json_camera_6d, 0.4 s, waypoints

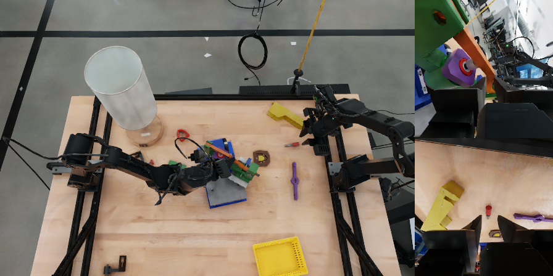R 358 6 1081, -34 41 84, 11 91 -40, 27. L 76 74 939, 81 -39 43, 41 -14 -90, 12. Camera 1049, -1 -40 -92
{"right": {"position": [0.358, 0.006, 1.081], "rotation": [0.932, 0.042, 0.359, 0.111, 0.911, -0.396], "gripper": 0.027}, "left": {"position": [0.076, 0.074, 0.939], "rotation": [-0.413, -0.910, -0.046, 0.414, -0.142, -0.899], "gripper": 0.012}}

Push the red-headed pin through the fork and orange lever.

{"right": {"position": [0.341, 0.023, 1.116], "rotation": [0.929, 0.042, 0.368, 0.116, 0.911, -0.395], "gripper": 0.027}, "left": {"position": [0.076, 0.074, 0.939], "rotation": [-0.411, -0.910, -0.047, 0.415, -0.141, -0.899], "gripper": 0.000}}
